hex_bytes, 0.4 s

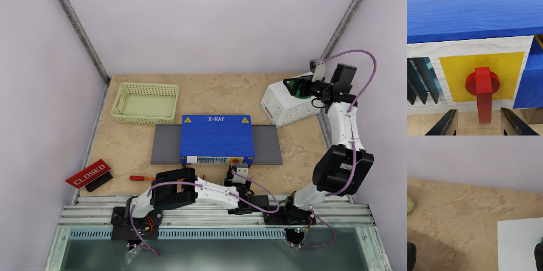R 350 657 624, -49 39 78, 87 28 41, 88. L 118 869 338, 1 34 94, 100 5 -3, 31. Camera 949, -1 87 50, 100 1 0

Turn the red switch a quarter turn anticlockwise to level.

8008008008008008000007FE80A7E980480B7FDCC4
